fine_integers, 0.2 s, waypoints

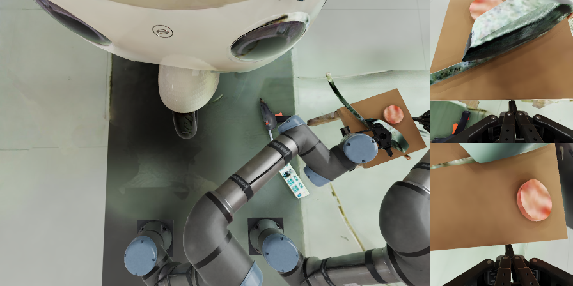R 485 -796 363, 28 42 -87, 86 30 42, 1. L 397 -535 358, 15 -46 -88, -95 -32 1, 0. Camera 299 -2 1206, 12 -2 -99, -1 -100 2
48518,-79578,36258,16724,25248,8147,67,39672,-53473,35818,22680,-16228,5750,42

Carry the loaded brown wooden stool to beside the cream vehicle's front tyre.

48112,-77128,36247,16780,25265,8251,0,39342,-51630,36528,22547,-16188,5959,1
